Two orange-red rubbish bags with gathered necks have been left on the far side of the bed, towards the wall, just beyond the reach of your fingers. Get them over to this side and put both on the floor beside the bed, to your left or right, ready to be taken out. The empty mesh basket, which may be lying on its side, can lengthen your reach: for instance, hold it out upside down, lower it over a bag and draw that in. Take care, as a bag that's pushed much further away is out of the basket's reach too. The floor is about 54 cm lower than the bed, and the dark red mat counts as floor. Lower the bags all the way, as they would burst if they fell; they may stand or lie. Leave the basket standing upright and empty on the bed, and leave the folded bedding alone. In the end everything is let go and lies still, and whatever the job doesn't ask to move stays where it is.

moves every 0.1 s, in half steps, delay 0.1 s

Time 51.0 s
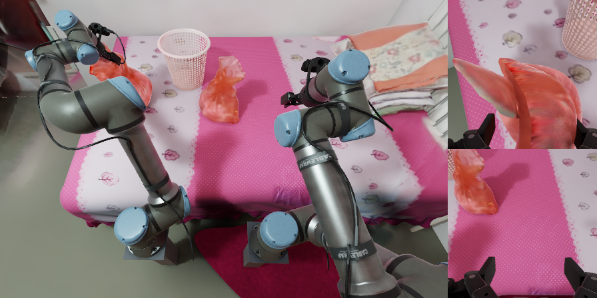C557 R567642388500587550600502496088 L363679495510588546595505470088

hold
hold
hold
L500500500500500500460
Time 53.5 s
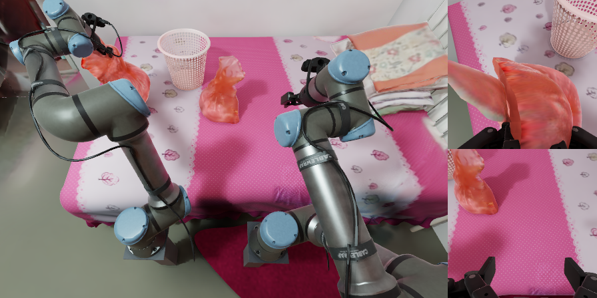C557 R567642388500587550600502496088 L368662482510588546595505470025

hold
L498496501
L498496501
L498496501
L500496500
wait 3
L488498488
L455498454497498497490
L413500404495496493490
L376502352494492490490
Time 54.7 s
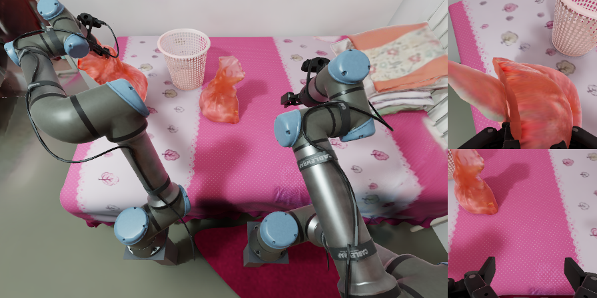C557 R567642388500587550600502496088 L363661478510589545595504470025

L361502306495490487490
L360500272496488484490
L377500250499488481490
L403500244504486479490
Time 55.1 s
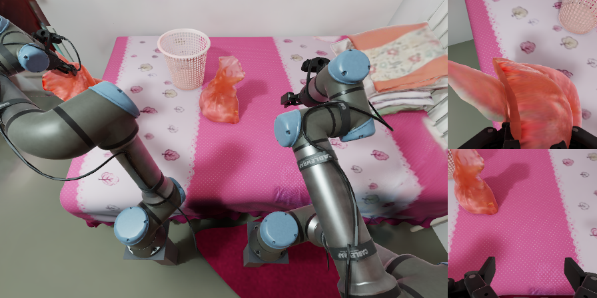C557 R567642388500587550600502496088 L338661442515589543597495476025

L433500249509484479490
L459500266514482481490
L482500293515480485490
L498502328517482489490
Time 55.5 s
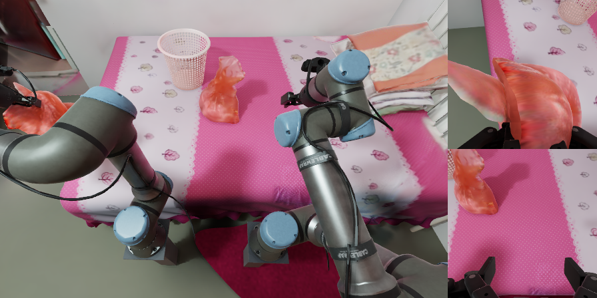C557 R567642388500587550600502496088 L326661397521584550598484486025

L509502364516484491490
L511502402515488494490
L509500442509490496490
L505502476504496498490
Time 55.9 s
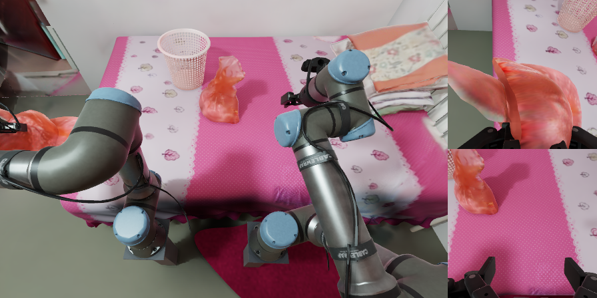C557 R567642388500587550600502496088 L327661373520577560598480494025

L502502495
hold
hold
hold
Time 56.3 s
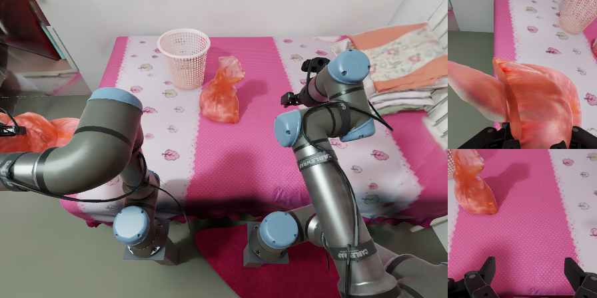C557 R567642388500587550600502496088 L327661371519577561598480495025

L494502485500498500490
L474500448498492505490
L449500391496484510490
L432498336492476516490
L431496292488472518490
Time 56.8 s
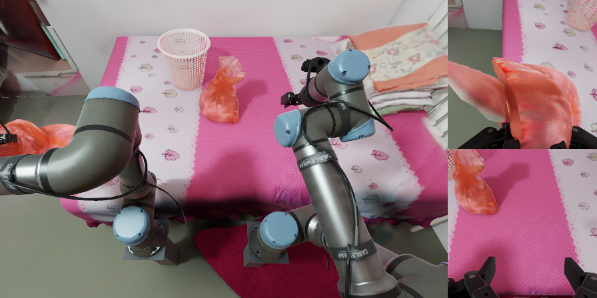C557 R567642388500587550600502496088 L321661359512578561599484501025

L443494264486468519490
L466494250483466518490
L490494251483466516490
L515496269481468512490
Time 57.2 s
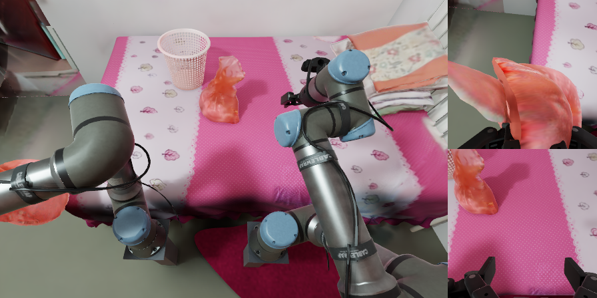C557 R567642388500587550600502496088 L312660316491584554597496522025

L529496302482472509490
L532498348485478506490
L524498406491488504490
L512500460496496502490
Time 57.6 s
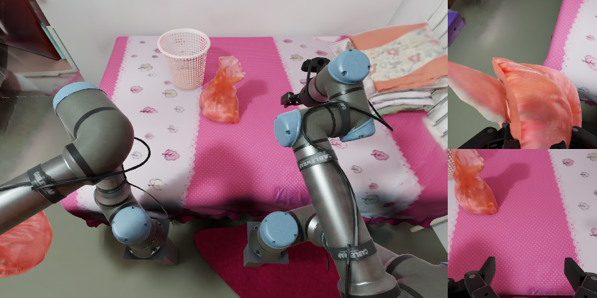C557 R567642388500587550600502496088 L316659282478588542592505538025

L505500491
hold
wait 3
L497510497
L489542489501500497490
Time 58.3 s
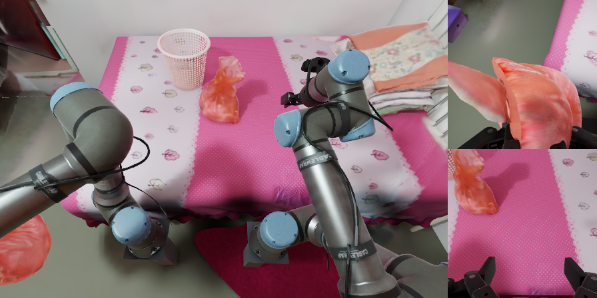C557 R567642388500587550600502496088 L317660279477588541592506539025

L480588478
L477634471502500495490
L480666472502500495490
L487688479503500492490
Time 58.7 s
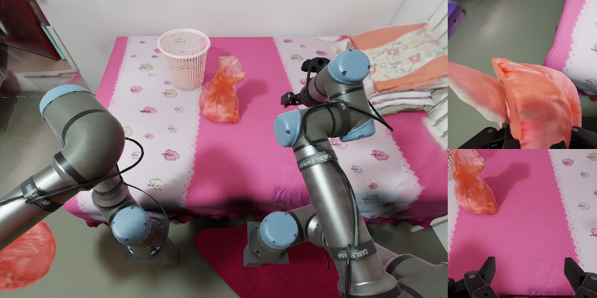C557 R567642388500587550600502496088 L314677275479588542592504539025

L499700492504500494490
L514700507504500494490
L527688519504502494490
L536664529503502492490
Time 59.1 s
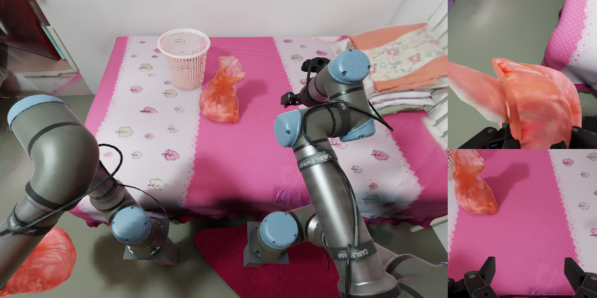C557 R567642388500587550600502496088 L314712274483588544592499539025

L537636532502500495490
L535602531
L522562521501500497490
L510526509
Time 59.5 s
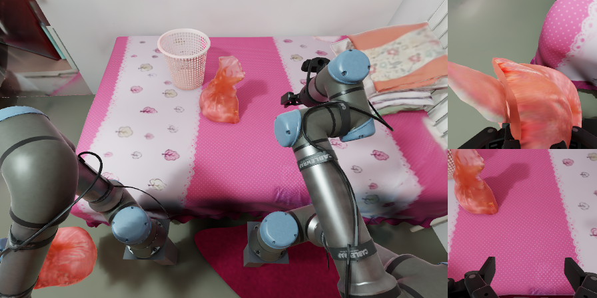C557 R567642388500587550600502496088 L321736279485588545592496538025

L501506502
hold
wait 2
L497508497
L490524491
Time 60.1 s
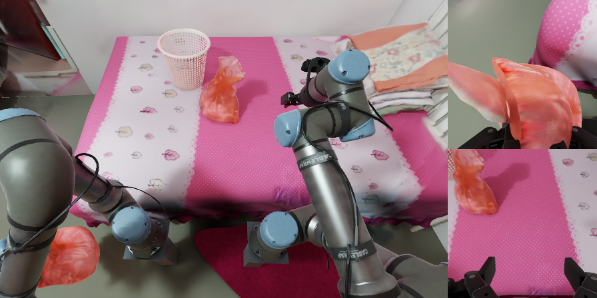C557 R567642388500587550600502496088 L322738280486588545592495538025

L480550482499500503490
L472578475
L467602473498500505490
L470622474
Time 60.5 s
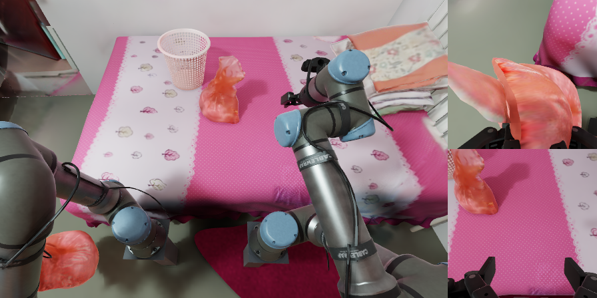C557 R567642388500587550600502496088 L318748277485588545592496538025

L471638477498500505490
L481650486498498505490
L487654495498498505490
L500652504498498505490
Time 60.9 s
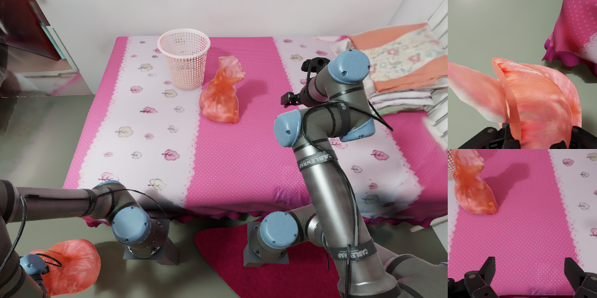C557 R567642388500587550600502496088 L313773273482588543592500539025

L507646512
L515634522498500505490
L519618525
L520596527498500505490
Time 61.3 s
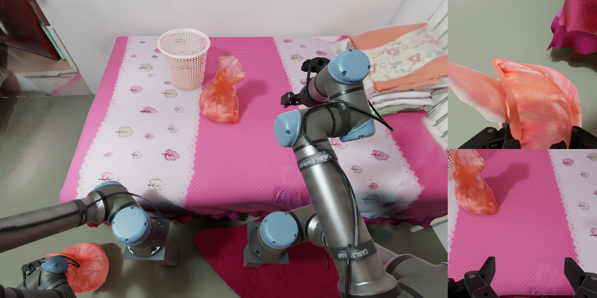C557 R567642388500587550600502496088 L314799275479588542592503539025

L518570523
L513542516
L508518508
L501506502
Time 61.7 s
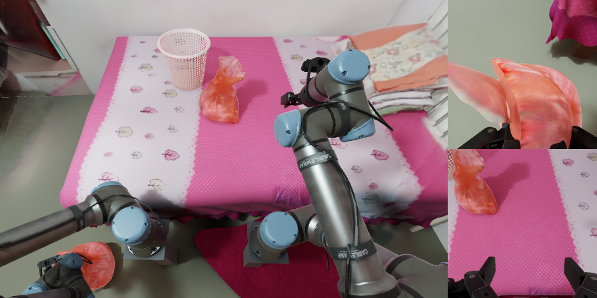C557 R567642388500587550600502496088 L317811279478588541592505539025

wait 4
L500502500
L500504500
L500506500
L500506500
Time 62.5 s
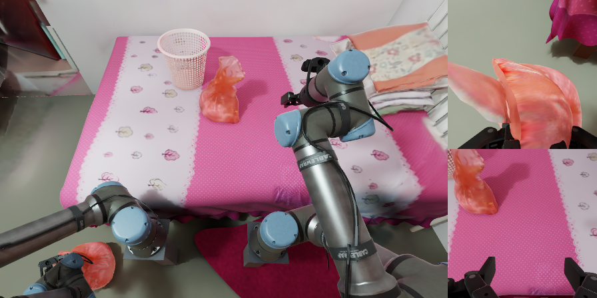C557 R567642388500587550600502496088 L317812279478588541592505539025

L500506500
L500504500
L500506500
L500504500
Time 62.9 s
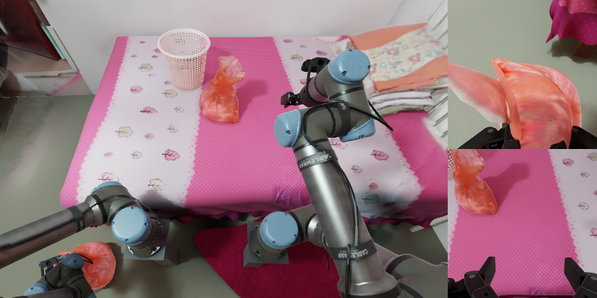C557 R567642388500587550600502496088 L317813279478588541592505539025

L500506500
L500504500
L500506500
L500504500
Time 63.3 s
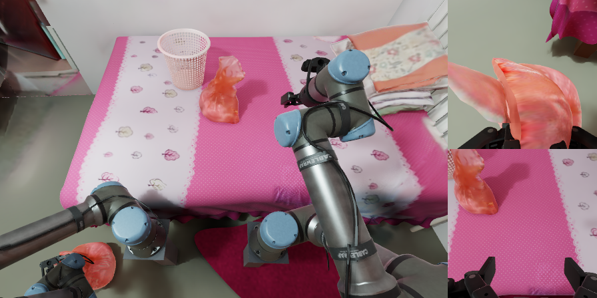C557 R567642388500587550600502496088 L317814279478588541592505539025

L500506500
L500506500
L499506498
L499504498
